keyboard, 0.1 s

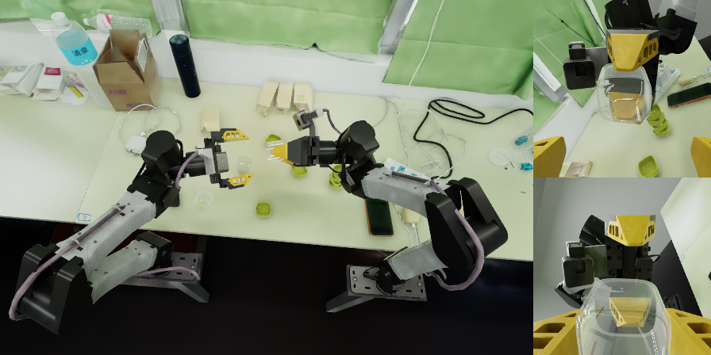R 36 581 382, -100 -8 -5, -10 86 50, 47. L -36 587 372, 98 1 18, 16 49 -86, 80. Camera 852, 2 88 48, 100 -2 0

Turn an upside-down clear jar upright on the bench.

R> s1 x11 L> x1
